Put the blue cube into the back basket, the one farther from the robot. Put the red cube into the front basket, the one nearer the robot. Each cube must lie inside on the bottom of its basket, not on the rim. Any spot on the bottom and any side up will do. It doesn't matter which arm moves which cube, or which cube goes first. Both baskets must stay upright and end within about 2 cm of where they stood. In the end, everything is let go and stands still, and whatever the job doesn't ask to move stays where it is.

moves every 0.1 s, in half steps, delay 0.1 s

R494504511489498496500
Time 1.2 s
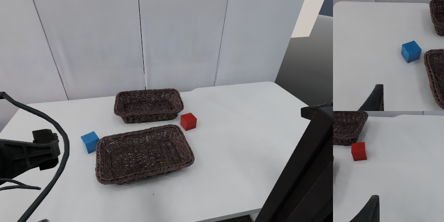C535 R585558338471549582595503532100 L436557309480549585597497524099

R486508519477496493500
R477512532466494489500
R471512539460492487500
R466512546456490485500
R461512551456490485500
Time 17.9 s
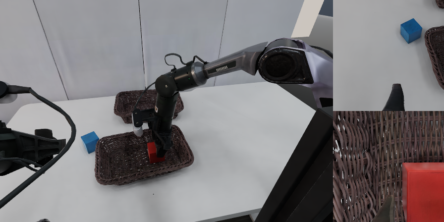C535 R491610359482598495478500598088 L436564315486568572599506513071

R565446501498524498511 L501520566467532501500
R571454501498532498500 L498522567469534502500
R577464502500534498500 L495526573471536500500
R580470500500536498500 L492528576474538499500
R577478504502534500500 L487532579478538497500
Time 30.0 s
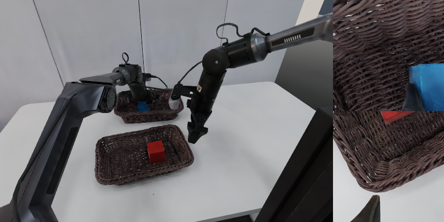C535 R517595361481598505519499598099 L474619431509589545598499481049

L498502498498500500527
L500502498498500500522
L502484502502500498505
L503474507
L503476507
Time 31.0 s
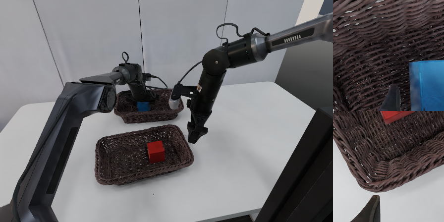C535 R517595361481598505519499598099 L474617429509589544598499481087

L495422474500500500512
L492436468
L493456466
L493470466
L495486476
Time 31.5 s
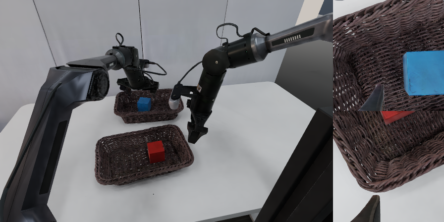C535 R517595361481598505519499598099 L473602425510589545598499481098

L498496489
L499502496
L500506498
L500506498
L500504498
L498504498
hold
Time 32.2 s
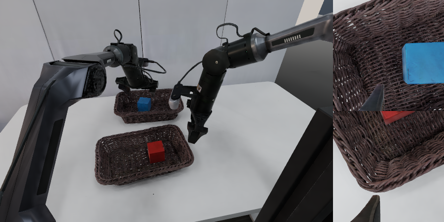C535 R517595361481598505519499598099 L473601423509589544598499481098

hold
hold
hold
hold
hold
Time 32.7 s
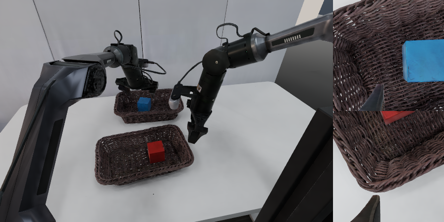C535 R517595361481598505519499598099 L473601423509589544598499481098

hold
hold
hold
hold
hold
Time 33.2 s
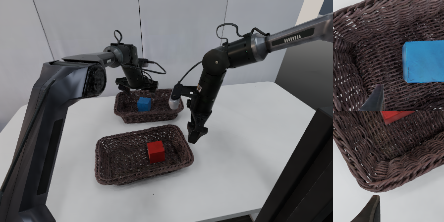C535 R517595361481598505519499598099 L473601423509589544598499481098

hold
hold
hold
hold
hold
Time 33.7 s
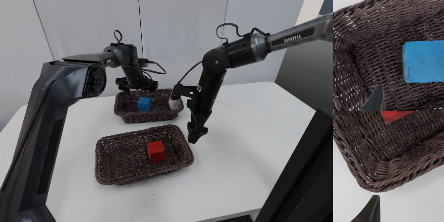C535 R517595361481598505519499598099 L473601423509589544598499481098

done
